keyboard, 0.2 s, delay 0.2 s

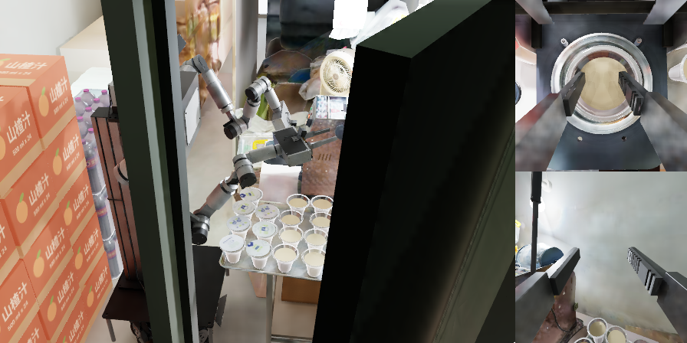R 238 799 1383, 95 -15 27, 28 1 -96, 52. L 154 1070 1772, 42 91 -4, -11 0 -99, 37. Camera 1277, 0 56 83, 100 0 0

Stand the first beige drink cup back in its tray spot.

L> a3 f15 s2 x1
